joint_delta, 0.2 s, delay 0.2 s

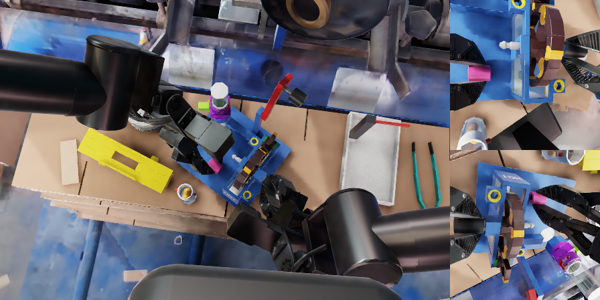R joints 111 -139 -65 -137 -80 45 -73, 284 -50 5, 62 22 -75, 76 -41 51, 21. L joints 89 138 53 -106 30 14 -37, 321 79 -39, -20 -37 -90, -88 47 0, 22. Camera 148 24 773, 25 4 -97, 16 -99 0

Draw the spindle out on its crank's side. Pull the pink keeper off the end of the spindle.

R503526512483525498506487 L500499500499499500501511
